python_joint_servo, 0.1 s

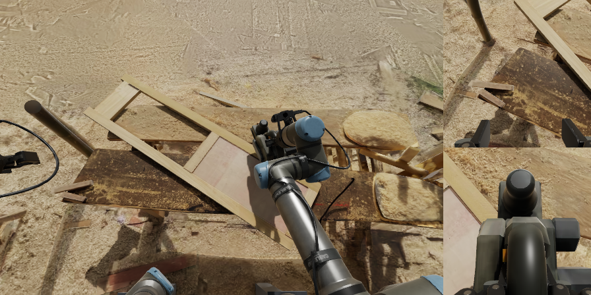R joints -75 -101 -98 -51 91 -1, 648 -268 232, 34 9 -93, 27 -96 0, 34. L joints -44 -80 -84 -87 82 24, 459 534 471, 35 13 -93, 35 -94 0, 74. Camera 224 -39 1081, 43 0 -90, -1 -100 0
right.servo_j([-1.308, -1.761, -1.715, -0.893, 1.588, -0.014])
right.gripper.move(0.034)
left.servo_j([-0.765, -1.393, -1.468, -1.523, 1.429, 0.424])
left.gripper.move(0.074)

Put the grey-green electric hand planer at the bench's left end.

right.servo_j([-1.287, -1.752, -1.715, -0.888, 1.583, -0.002])
right.gripper.move(0.000)
